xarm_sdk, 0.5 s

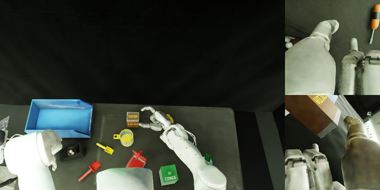R 571 -47 96, 10 94 -32, -99 13 6, 72, tips -62 -53 199, -62 -138 198, -28 -80 96, -7 -84 89, 10 -90 78. L 293 410 95, -59 -20 -78, -2 97 -24, 36, tips -46 71 196, -44 116 196, -26 77 97, -6 78 93, 13 85 83. Camera 68 -38 1311, 47 0 -88, 1 -100 1
right.set_servo_cartesian([570.6, -46.6, 95.5, 169.3, 70.8, -107.7])
right.set_gripper_position(640)
right.move_thumb(-62.5, -53.4, 199.0)
right.move_index(-62.0, -137.9, 198.3)
right.move_middle(-27.6, -79.7, 96.4)
right.move_ring(-7.1, -83.6, 89.1)
right.move_little(10.1, -90.0, 78.4)
left.set_servo_cartesian([292.7, 410.4, 95.1, -163.2, -35.4, 171.5])
left.set_gripper_position(313)
left.move_thumb(-45.6, 71.2, 195.9)
left.move_index(-43.6, 115.9, 195.5)
left.move_middle(-25.5, 77.1, 97.0)
left.move_ring(-6.0, 78.4, 92.8)
left.move_little(12.9, 84.8, 83.2)

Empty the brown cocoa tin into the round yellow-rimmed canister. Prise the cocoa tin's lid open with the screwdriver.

right.set_servo_cartesian([570.9, -46.4, 96.1, 169.6, 70.9, -107.4])
right.set_gripper_position(662)
right.move_thumb(-62.2, -53.9, 199.1)
right.move_index(-61.7, -137.3, 198.4)
left.set_servo_cartesian([224.4, 464.7, 62.0, -178.1, -16.7, 204.7])
left.set_gripper_position(331)
left.move_thumb(-45.4, 71.6, 195.8)
left.move_index(-43.4, 115.2, 195.3)
